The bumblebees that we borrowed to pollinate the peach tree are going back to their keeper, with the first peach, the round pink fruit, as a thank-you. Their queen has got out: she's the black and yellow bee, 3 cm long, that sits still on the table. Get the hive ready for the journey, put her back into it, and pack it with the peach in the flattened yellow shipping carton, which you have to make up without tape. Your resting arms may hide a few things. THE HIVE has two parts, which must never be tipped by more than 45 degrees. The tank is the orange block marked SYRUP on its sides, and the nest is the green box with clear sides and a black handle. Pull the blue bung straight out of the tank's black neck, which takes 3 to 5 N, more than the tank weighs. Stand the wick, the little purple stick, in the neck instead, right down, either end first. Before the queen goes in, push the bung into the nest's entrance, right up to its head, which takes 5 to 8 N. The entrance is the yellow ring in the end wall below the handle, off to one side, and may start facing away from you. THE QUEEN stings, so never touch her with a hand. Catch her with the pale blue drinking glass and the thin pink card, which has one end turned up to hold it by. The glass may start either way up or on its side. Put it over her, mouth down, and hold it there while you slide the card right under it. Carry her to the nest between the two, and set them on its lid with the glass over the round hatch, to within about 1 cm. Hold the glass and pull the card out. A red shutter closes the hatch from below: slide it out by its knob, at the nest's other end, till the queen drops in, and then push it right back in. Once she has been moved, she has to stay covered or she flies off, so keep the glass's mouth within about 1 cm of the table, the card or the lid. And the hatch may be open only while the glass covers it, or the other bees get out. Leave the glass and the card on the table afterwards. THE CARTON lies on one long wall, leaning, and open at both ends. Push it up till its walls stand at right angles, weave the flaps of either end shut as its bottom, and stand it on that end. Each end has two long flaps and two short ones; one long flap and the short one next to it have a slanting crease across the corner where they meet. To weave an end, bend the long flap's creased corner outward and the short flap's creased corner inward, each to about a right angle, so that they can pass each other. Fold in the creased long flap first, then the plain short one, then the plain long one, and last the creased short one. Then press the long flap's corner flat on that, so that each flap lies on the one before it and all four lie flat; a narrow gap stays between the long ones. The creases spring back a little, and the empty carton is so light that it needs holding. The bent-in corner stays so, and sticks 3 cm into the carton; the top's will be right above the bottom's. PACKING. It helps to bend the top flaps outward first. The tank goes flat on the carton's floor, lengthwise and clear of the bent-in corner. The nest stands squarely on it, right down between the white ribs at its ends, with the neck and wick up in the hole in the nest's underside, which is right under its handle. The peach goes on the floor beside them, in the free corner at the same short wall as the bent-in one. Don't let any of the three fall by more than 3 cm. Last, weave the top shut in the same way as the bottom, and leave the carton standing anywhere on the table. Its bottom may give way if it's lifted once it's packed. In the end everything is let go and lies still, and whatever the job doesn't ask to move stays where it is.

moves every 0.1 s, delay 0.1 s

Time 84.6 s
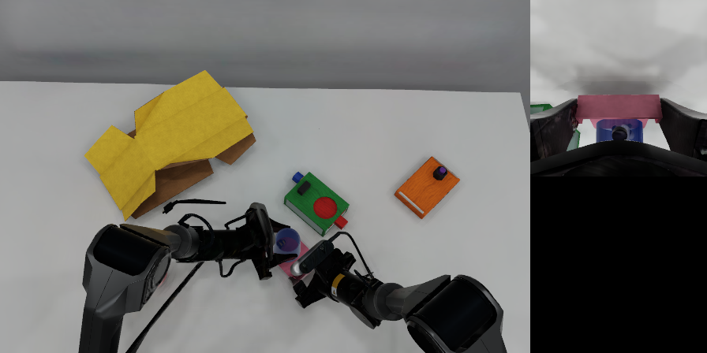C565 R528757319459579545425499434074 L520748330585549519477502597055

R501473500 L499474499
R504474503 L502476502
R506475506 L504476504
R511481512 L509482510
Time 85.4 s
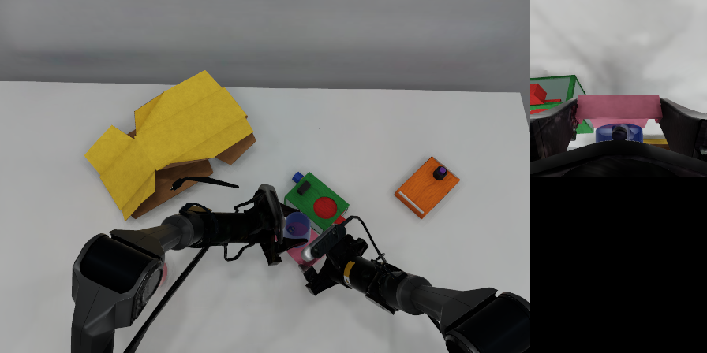C565 R534746325459579545425499434074 L526736336585549519478502598055

R516495521 L516500520
R516497520 L516500521
R516498520 L516499521
R515499520 L516499521
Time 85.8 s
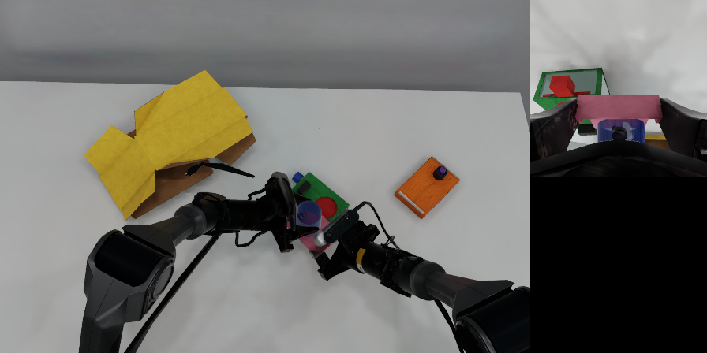C565 R539745331459579546425500434074 L531736341585549518478502598055

R515498520 L516499521
R513498518 L515498521
R510498516 L513498519
R507498513 L510498516
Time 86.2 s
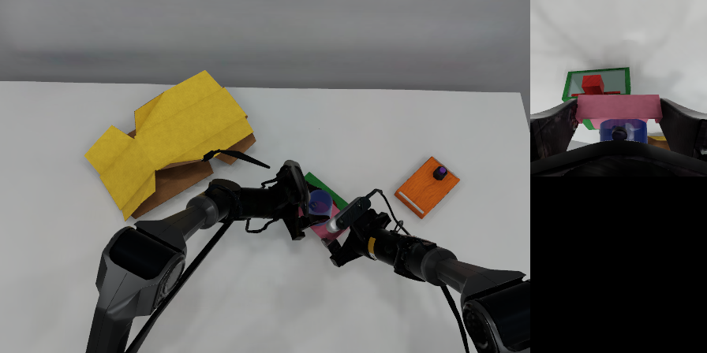C565 R545745338460580546425500434074 L537736348585549518478502598055

R505498511 L508499514
R504498509 L506499512
R503498508 L505500511
R501499506 L504499510
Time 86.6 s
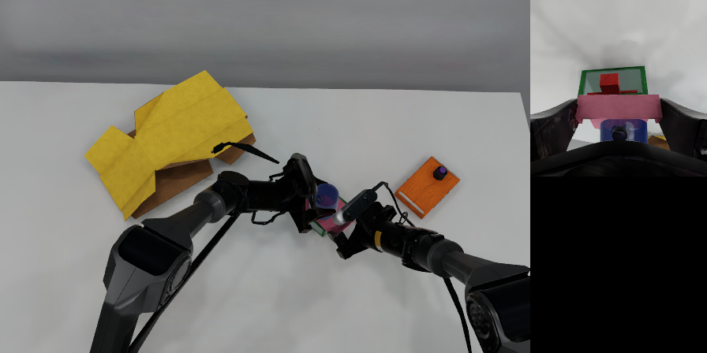C565 R548745341460579546425500434074 L540737350585549517479503598055

R499501504 L502501508
R498504502 L501504507
R497504502 L500505506
R497502502 L500502506
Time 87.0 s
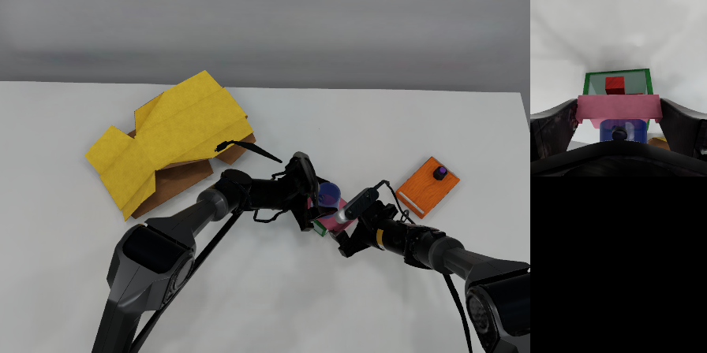C565 R549747341460580545425500434074 L541738351585550517479503598055

R497499502 L500499506
R497497502 L500496506503499499490
R497497502 L500496506503499499490
R497497502 L500496506
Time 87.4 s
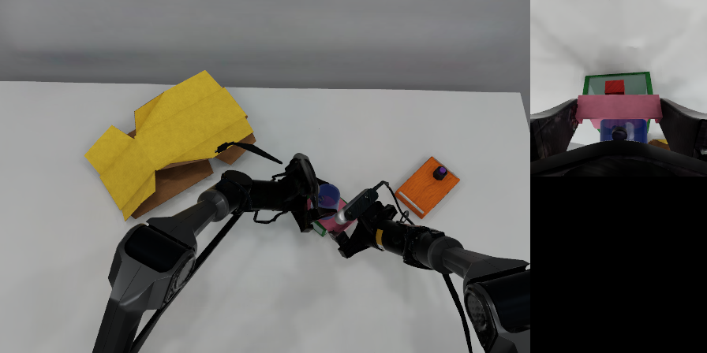C565 R548747341460580545425500434074 L541739351585550517479502598055

R498498502 L499496505
R499499501 L499497504
L499498503
L499499502
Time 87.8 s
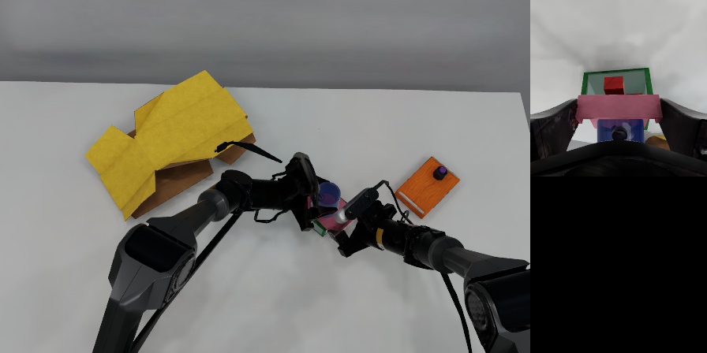C565 R548747342458578546425499434074 L541739352585549518478502598055

L499499502
hold
hold
R500503500 L499502501
R500506500 L499505501
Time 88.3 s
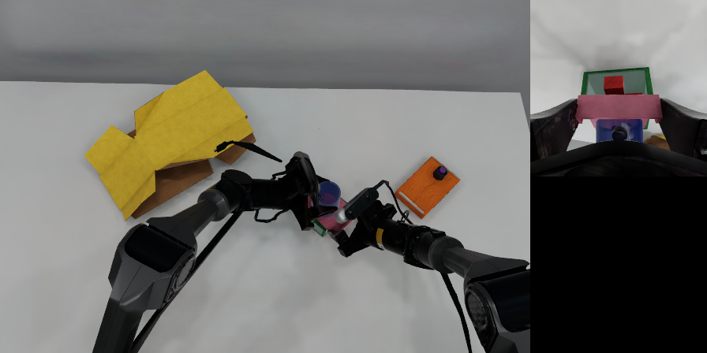C565 R548747342458578546425499434074 L541739352585549518478501598055

R500507500 L499507501
R500506500 L499508501
R500503500 L499507500
L499504500
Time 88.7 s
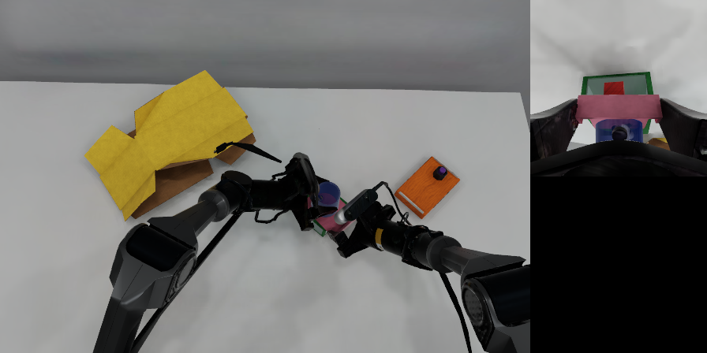C565 R548749342458578546425499434074 L541740352585549519478501598055

R504501496 L500502500
R507501492 L499502500
R510502487 L499502500
R512501485 L499502500
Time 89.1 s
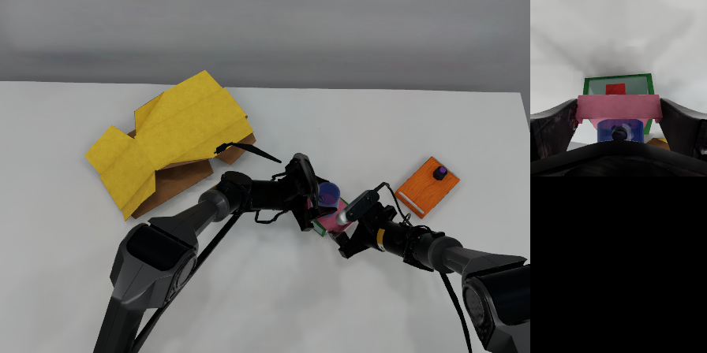C565 R549749341458578546425499434074 L541740352585549519478501598055

R513501483
R514501483
R514501483
R515501482
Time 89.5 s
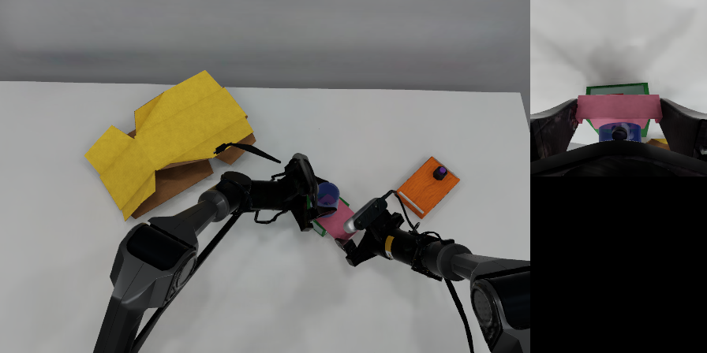C565 R552749337457578546425498433074 L541741352585549519478501598055

R516501480
R517500479
R517500479
R516500480
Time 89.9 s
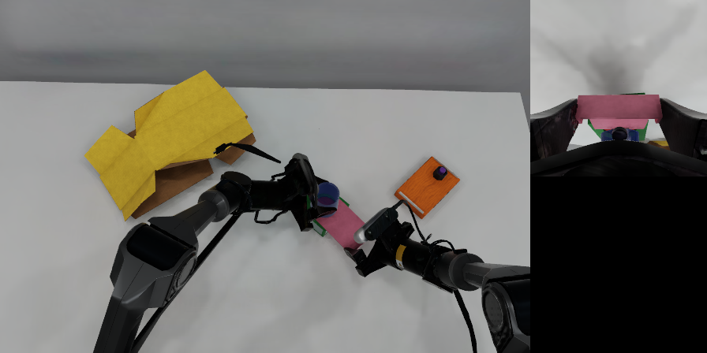C565 R557749332457578546425498433074 L541741352585549519478501598055

R513500484
R510498487 L500501500
R508495489 L500502500
R506494489 L501502500
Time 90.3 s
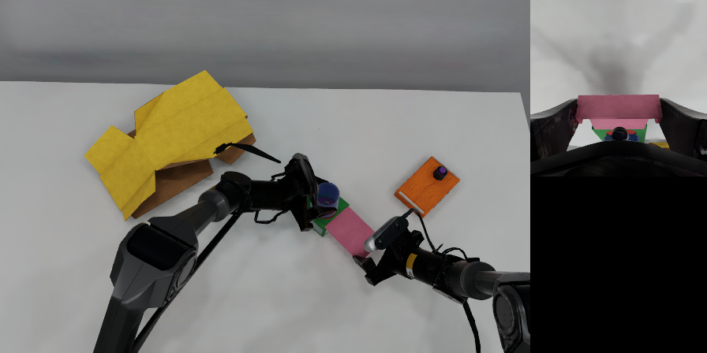C565 R561749328458578546425498434074 L541741352585549519478501598055

R505493490 L501502500
R504493490
R503495492 L501502501
R501497494 L501503501
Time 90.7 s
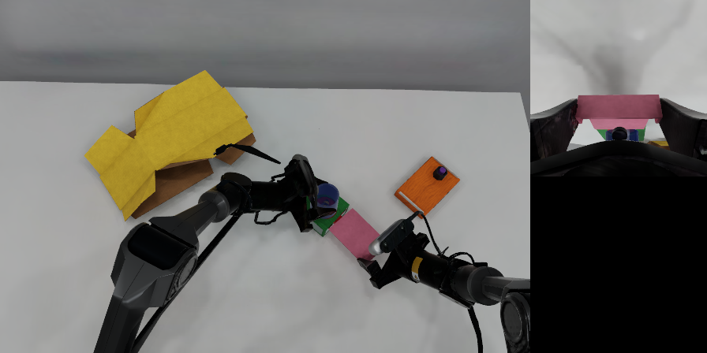C565 R563747327458578546425499434074 L541742352585549519478501598055

R501499495 L501502500
R500499495 L500502500
R500499495 L500503499
R500499495 L500502499
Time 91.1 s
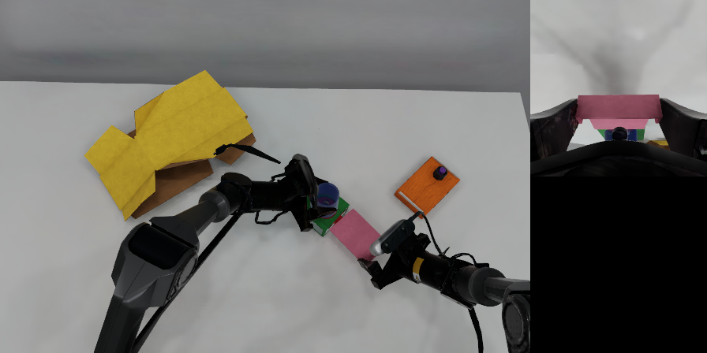C565 R563747326458578546425498434074 L541742353585549519478501597055

R500499496 L500502499
R500500497 L500502499
L500502499
L500502499
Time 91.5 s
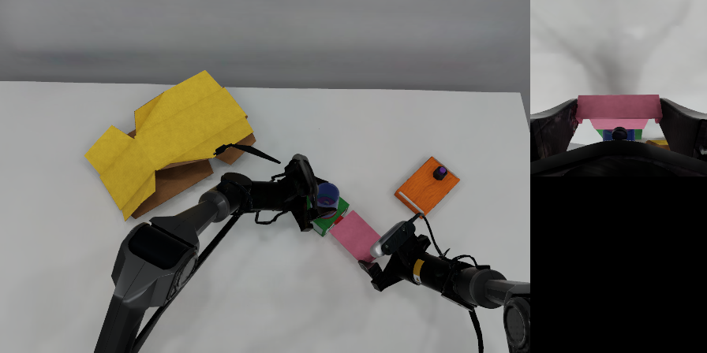C565 R563747325457578546425498434074 L541742353585549519478501597055

L500502499
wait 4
R504501486500496500490
R507501471501492500490
R508501461502488501490
R506509463503487502490
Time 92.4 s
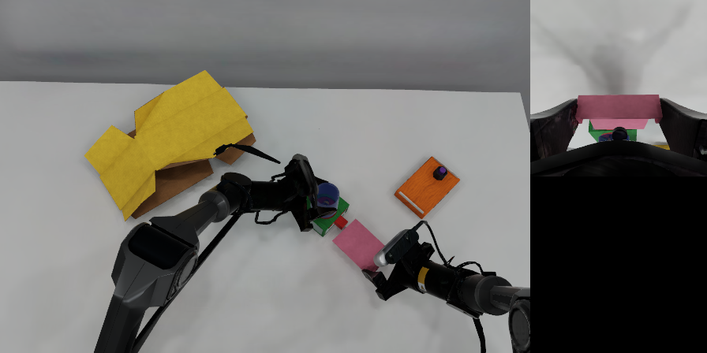C565 R565748317456579542429498430074 L541742353585549519478501598055

R505517467503487502490
R504524470503488502490
R503526476502491502490
R503525483502494503490
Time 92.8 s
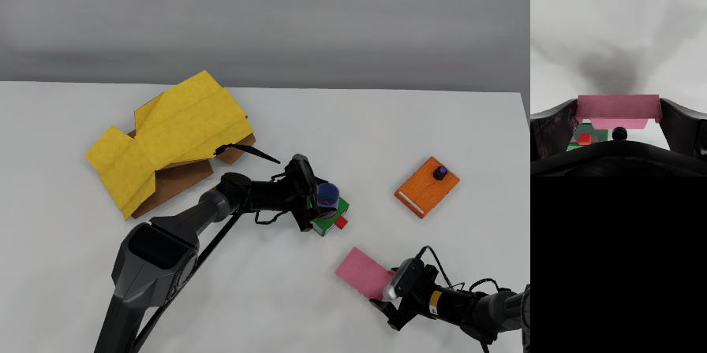C565 R567753307450578537439498421074 L541742353585549519478501598055

R501516492502497503490
R500507499502500502490
R499506500
R499510500
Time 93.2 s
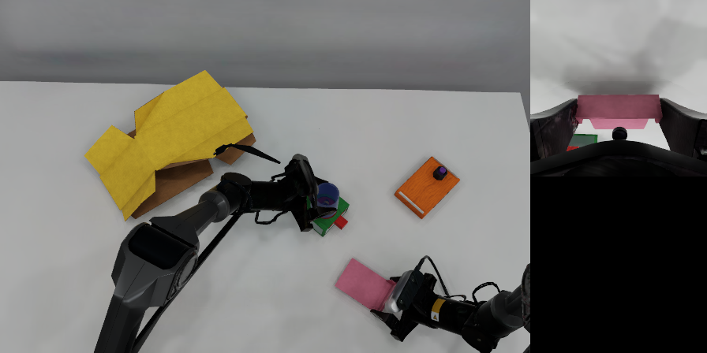C565 R568758305448577537442500418074 L541742353585549519478501598055

R498509500500501502519
R499505501501501502519
R499501502501501502516
R499500502
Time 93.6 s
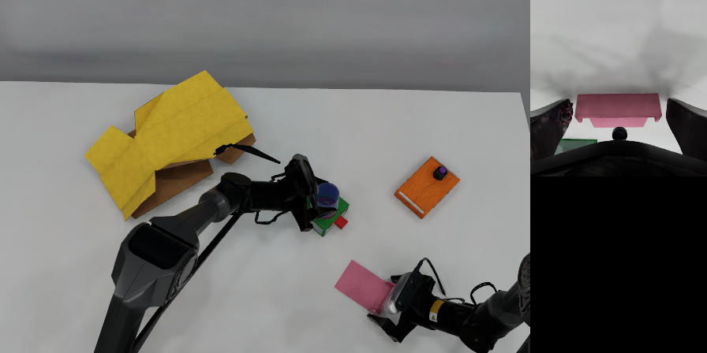C565 R568760304448577537442499418090 L541742353585549519478501598055

hold
hold
hold
hold
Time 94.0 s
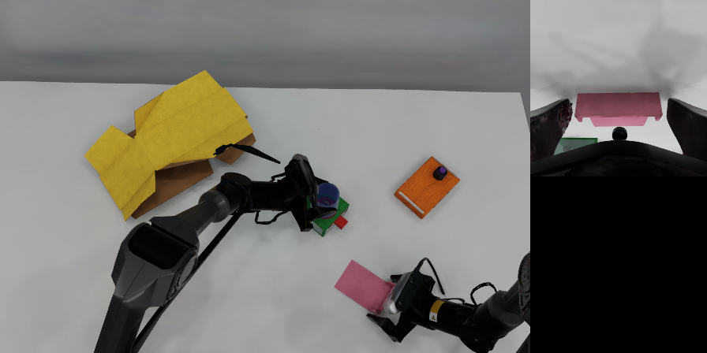C565 R567760305447576537442499419091 L541742353585549519478501598055

hold
R502486501
R503471501
R503471500
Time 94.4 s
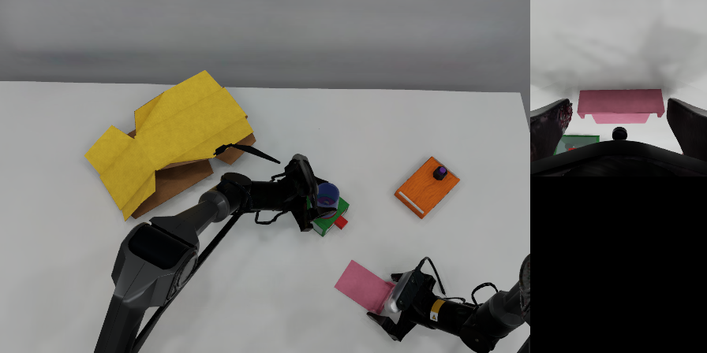C565 R568758306447575539441500419091 L541742353585549519478501598055

R503476499
R505481501497501498500
R498487514498502498490
R491492528499503498490
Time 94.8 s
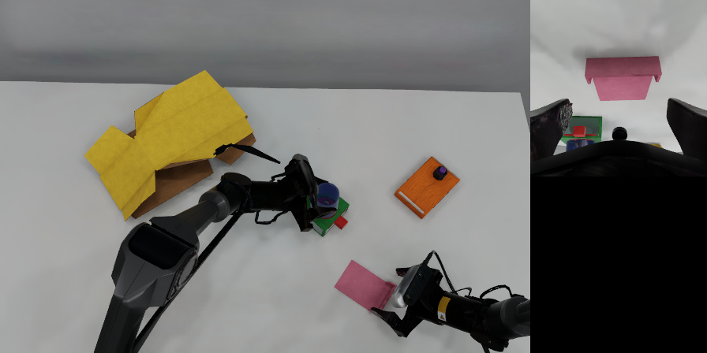C565 R568750306446575538440498420089 L541742353585549519478501598055

R491496525500502498494
R489498529500503498486 L501500499
R487500532499504498487 L501500499
R484501537499505498493 L502500498
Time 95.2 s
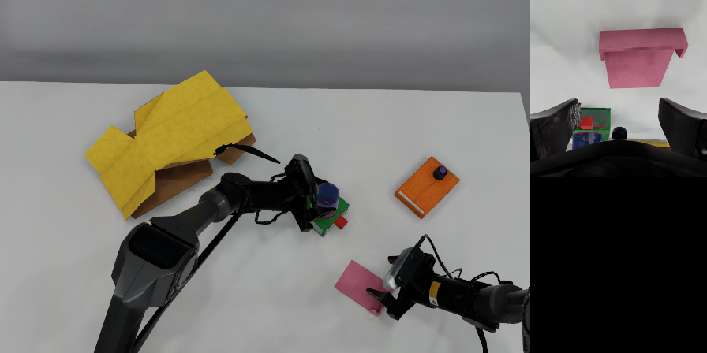C565 R564748315447575539440499420072 L541742353585549519478501598055

R483502538499505498486 L502501498
R483502538499505498486 L502501498
R484502536499505498493 L502502498
R489502526499504498500 L502502497
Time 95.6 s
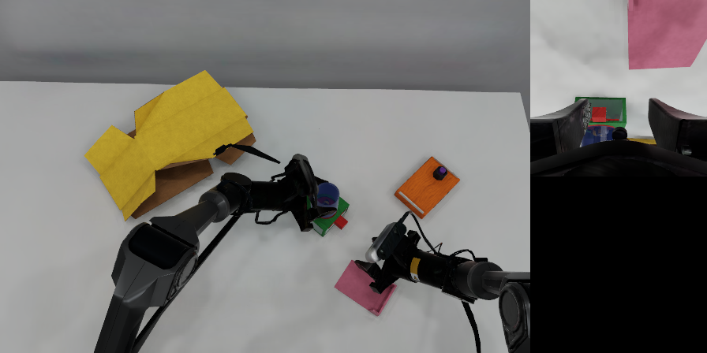C565 R558748327449576541437500422055 L541742353585548519478501597055

R492502521499504498487 L502502497
R493502519499503498487 L502503497
R493501519499503498493 L501503498
R494501517499503498500 L501503497
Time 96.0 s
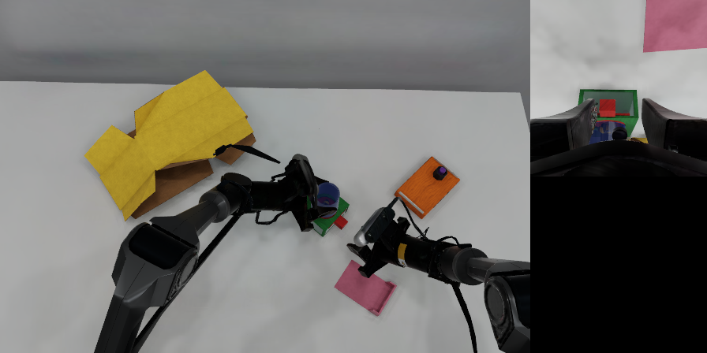C565 R554749334450576542435499424043 L541742353586548519478501597055

R495501513 L501504498
R496501511 L501504498
R497501510 L501504498
R497501509 L501504498
